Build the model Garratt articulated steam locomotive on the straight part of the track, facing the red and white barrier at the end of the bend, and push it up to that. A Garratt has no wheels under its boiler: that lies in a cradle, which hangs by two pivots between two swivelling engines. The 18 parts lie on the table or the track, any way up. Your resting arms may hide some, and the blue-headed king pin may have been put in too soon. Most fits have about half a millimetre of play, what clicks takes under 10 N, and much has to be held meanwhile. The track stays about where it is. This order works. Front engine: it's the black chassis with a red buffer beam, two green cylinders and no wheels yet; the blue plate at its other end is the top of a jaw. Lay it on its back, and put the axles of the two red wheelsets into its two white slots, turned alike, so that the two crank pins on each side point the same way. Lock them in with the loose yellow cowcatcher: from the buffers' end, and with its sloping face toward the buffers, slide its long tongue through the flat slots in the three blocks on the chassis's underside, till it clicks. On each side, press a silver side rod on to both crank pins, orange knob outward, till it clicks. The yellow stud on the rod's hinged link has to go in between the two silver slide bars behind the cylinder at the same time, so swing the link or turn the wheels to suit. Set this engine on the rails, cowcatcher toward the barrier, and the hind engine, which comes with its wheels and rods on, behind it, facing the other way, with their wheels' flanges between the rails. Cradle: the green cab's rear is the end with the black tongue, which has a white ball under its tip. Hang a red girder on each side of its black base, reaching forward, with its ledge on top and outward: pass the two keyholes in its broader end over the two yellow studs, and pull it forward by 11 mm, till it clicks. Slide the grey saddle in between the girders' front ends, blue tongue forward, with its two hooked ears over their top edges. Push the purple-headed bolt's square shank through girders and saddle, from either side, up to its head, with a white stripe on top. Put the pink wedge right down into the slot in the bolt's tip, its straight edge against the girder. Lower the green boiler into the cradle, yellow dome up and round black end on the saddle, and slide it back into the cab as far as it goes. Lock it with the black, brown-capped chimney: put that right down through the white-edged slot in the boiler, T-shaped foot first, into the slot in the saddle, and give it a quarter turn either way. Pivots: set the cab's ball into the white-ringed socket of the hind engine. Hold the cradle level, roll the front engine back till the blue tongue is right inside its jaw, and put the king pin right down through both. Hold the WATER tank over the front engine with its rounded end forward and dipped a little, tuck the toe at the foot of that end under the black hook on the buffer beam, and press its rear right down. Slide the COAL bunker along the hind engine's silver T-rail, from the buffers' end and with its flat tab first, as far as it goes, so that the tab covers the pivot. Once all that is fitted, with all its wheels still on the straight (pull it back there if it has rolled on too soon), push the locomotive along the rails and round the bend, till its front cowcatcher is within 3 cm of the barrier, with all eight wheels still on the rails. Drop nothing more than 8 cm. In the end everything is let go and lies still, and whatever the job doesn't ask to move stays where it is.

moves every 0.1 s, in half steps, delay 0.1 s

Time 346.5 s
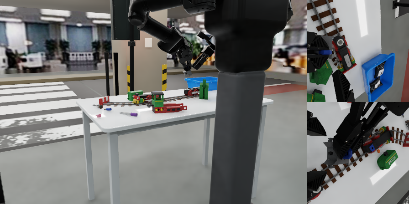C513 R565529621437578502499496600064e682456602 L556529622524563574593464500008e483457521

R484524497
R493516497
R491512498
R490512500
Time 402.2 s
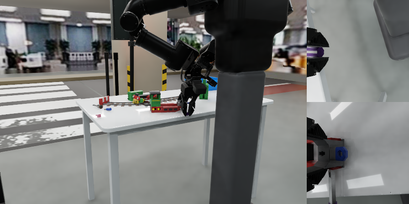C513 R539571562449585488518496402048e633474603 L543579525496597523402500482018e477468497

R507510495506500499490
R508510496
R508508496
R508506496
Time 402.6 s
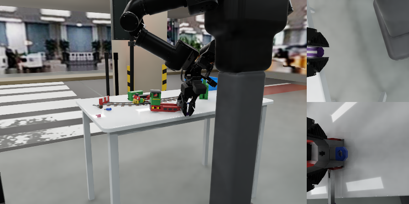C513 R539572561448585490518499402048e633474603 L543579525496597523402500482018e477468497

R507508498
R507508498
R507506498
R507506498
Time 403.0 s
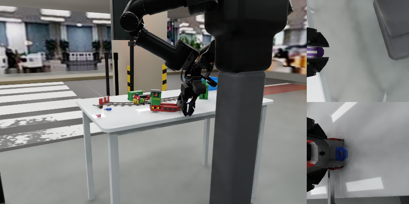C513 R539572561448585490518499402048e633474603 L543579525496597523402500482018e477468497

R507506498
R507506498
R507506498
R507506498
R507506498
R507506498
R507506498
R507506498
R507506498
R507506498
R507504498 L500500503
R507504498
R507502498 L499500504
R507502498 L499500504
R504502498
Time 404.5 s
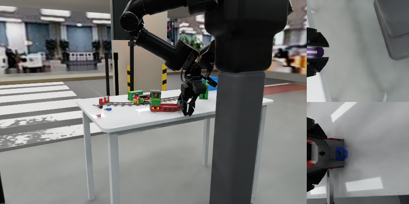C513 R540572561449585490518499402048e633474603 L543579525496597523402500482018e477468497

hold
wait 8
L500500497
R500500500 L501500493
L503498493
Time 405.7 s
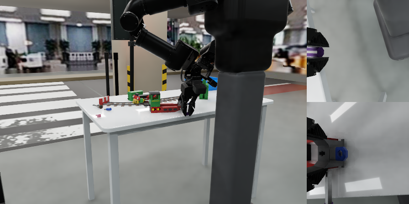C513 R540572561449586491518500402048e633475603 L543579525496597523402500482018e477468498

R498502499 L506498492
R497502500502502501490 L511498493
R496502502 L513500493501502498490
R493502502 L516500493
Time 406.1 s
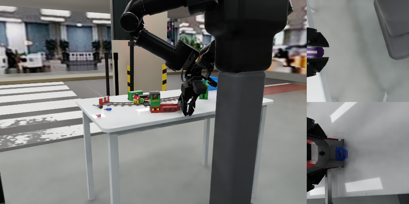C513 R540573561449586491517500401048e633475602 L544579525495597524402500482018e477469497

R492502501 L515498491501502498490
R490500502 L510498490
R491500508 L507500491
R491500508 L506500489
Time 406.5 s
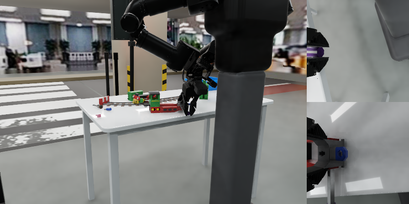C513 R539573560449585490517499402048e632475602 L545579525496597525401500483018e477469498

R491500508 L506500489
R489500507 L506500489
R489500507 L505500491
R491500508 L502502494
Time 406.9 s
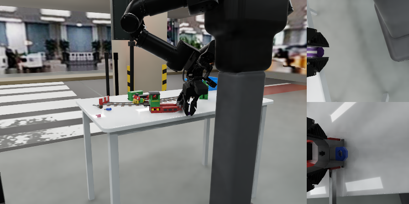C513 R538573560449585490518499402048e631475602 L545579525496597525401500483018e477469498

R491500508 L501502496
R490500510
R490500510
R494500511
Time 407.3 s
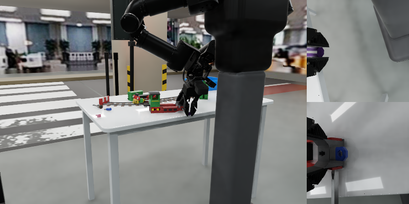C513 R537573559449585490518499402048e630475601 L546579524496597525401501483018e477470497

R497500510
R497500510
R497500510
R497500510
R498500509
R499500507
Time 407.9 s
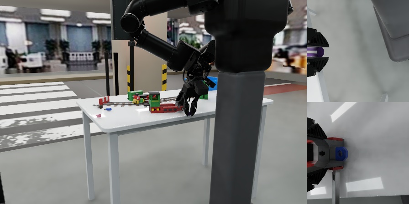C513 R536573560449585490517499402048e630475601 L546579524496597525401501483018e477470497

R498500506
R499500504
hold
hold
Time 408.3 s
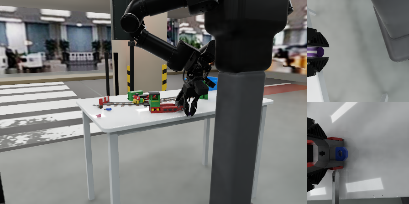C513 R536573560449585491517500401048e630475601 L546579524496597525401501483018e477470497

hold
R500500500
R498500499 L500500500503498500490
R498500499501498498490
R497500498
R497500498
R498502499
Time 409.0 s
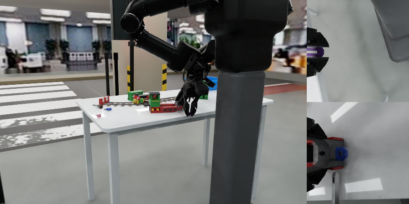C513 R536573560449586491518501402048e629475601 L546579524496597525402501482018e477470497

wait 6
L498498503
L498498506
L499498507
L501498506
L501498508
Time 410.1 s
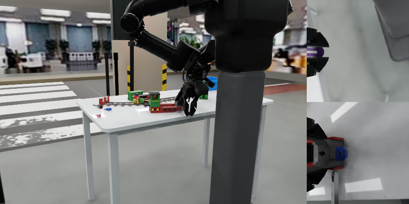C513 R535573560449586491518500402048e629475601 L545579524496597526402501482018e477470497

L500498510
L500498513
L498500512
L500500513
